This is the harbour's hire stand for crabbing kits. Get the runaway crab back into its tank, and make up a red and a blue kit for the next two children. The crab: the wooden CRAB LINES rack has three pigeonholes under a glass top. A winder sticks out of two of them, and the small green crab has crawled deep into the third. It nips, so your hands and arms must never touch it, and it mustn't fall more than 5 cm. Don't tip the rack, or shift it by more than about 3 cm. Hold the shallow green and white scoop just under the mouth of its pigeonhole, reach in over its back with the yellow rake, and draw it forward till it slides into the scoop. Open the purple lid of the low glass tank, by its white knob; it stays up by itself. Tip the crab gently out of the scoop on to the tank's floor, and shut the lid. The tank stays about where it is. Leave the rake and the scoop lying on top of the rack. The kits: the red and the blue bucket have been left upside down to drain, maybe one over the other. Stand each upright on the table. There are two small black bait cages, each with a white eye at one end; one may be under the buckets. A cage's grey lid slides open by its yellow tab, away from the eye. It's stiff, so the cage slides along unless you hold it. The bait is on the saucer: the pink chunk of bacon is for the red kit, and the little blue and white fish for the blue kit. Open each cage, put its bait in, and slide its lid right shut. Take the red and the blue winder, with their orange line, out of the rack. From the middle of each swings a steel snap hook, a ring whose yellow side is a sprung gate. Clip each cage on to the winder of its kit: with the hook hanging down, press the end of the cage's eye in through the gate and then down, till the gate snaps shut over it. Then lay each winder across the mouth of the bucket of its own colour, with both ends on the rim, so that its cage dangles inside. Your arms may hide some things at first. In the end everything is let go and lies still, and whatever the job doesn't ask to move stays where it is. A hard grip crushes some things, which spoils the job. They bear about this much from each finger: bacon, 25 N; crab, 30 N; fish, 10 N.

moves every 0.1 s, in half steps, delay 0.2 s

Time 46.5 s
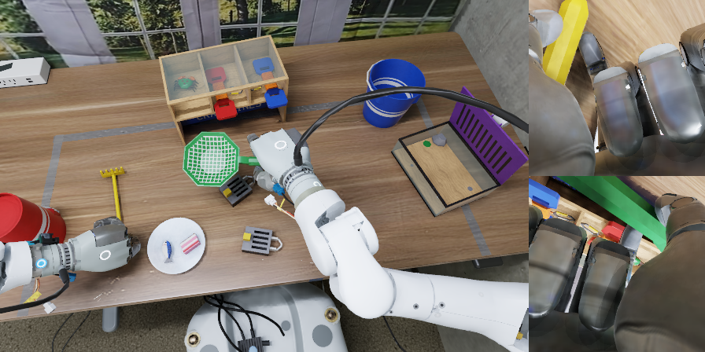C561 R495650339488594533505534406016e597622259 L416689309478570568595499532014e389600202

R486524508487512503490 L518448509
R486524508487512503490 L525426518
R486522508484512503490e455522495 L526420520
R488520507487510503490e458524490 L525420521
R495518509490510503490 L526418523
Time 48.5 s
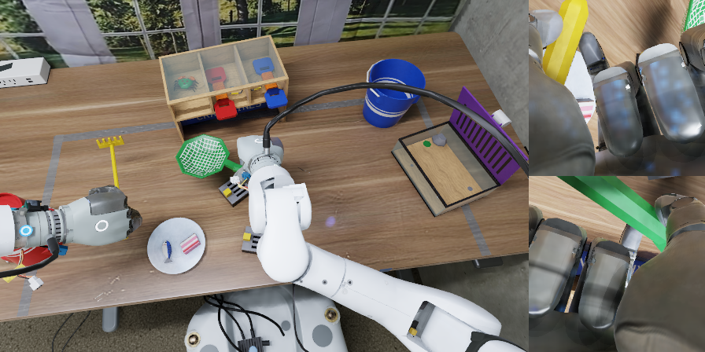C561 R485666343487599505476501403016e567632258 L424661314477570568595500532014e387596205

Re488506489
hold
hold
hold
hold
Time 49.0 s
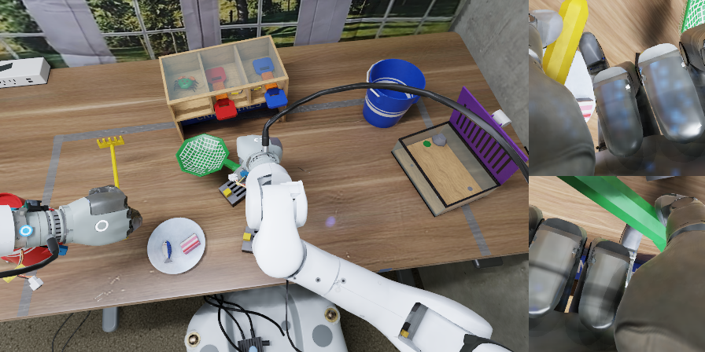C561 R485667344487599504475500403016e565633257 L424661314477570568595500532014e388597205

hold
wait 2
R528508503502504499490 L511488501497498490490
R556518506506508498490 L520474502494498479490
R572524506509510498490 L519466508494496477490
R571524502507510499490 L514464512492494478490
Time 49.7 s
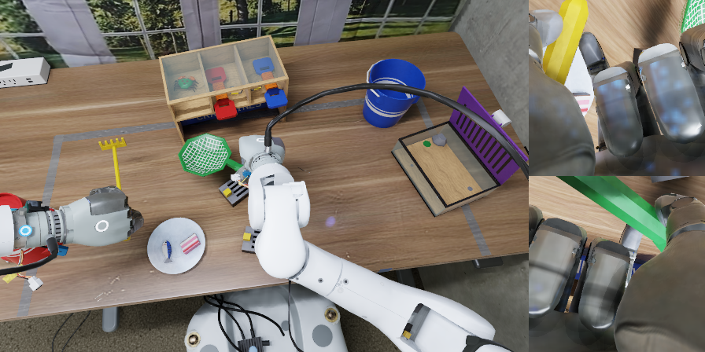C561 R490668345488599506472503404016e568634254 L427660313482573565594494532014e388598206

R572524504507512499490e530516445 L519466508492494478490
R573522505507512499490e526516443 L519464511492494478490e495488519
R574526502507512499490 L519466508491494476490e494482518
R575526504507512499490 L512470508491494479490
R575524504507510499490 L513472507491496479490
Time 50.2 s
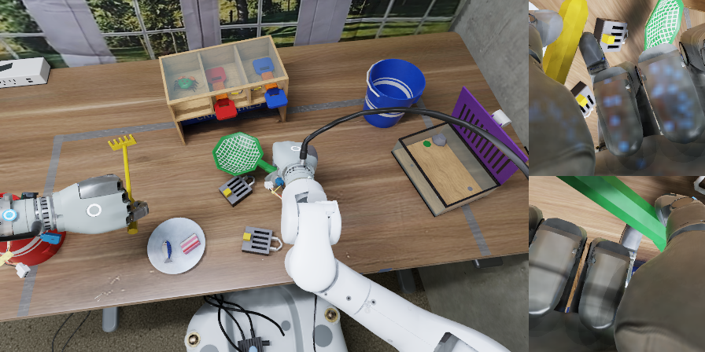C561 R508673346489598515464510407016e576636244 L433651314496580559590477537014e388598210

R573526505506510498490 L519466508491494476490
R573526505507510497490 L525462508490494472490e495486517
R554522503506508498490e513504462 L516470507492496478490e490478510
R544524501503506500490e507504467 L512474508491494479490
R538528503503506500490 L527464504486494470490
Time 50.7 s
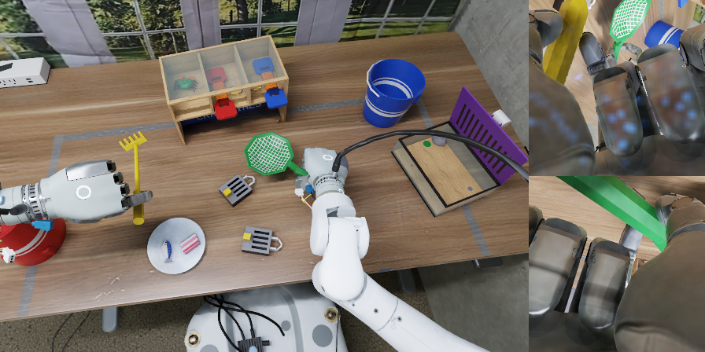C561 R524679348492597521457516411016e583637236 L439643315512584553582461543014e388597214

R534532504 L531458506485492466490e498496514
R521534501 L530462509487492464490e496490511
R513532500 L526474507487492467490
R514530502 L532478505485494468490
R510518500500500500527 L535480505485494466490
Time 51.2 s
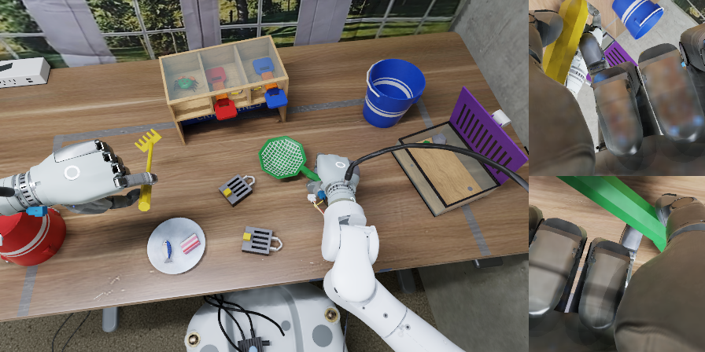C561 R530686348492597523455517413016e584637231 L448633316535583545565445552014e388597217

R506508501500500500527 L538482506485494466490e505510503
R501500502500500500520 L539490504485492466490e504510499
R500502500 L538496503484494467490
R500472500 L537500501485494468490
R500442500 L537504501486494470490
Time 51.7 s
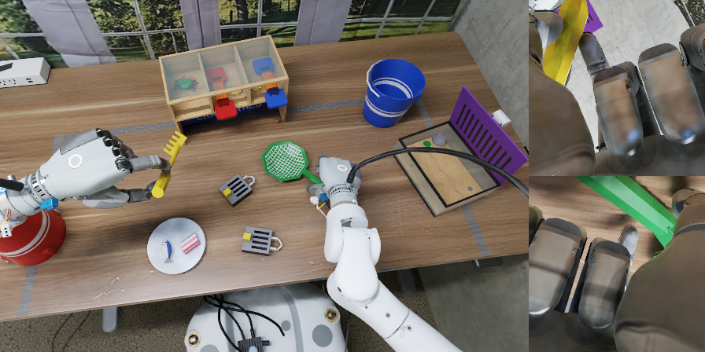C561 R531688349492597523455517413037e584637230 L458626317557573538543434562014e390601218

R497438503 L528504500488496479490
R488438507504496502500 L528504500488496479490
R482436509505492503500 L530498502490494475490
R486440514508492504500 L528504500491496479490
R478444520509490505500 L527502499491498479490e512516498
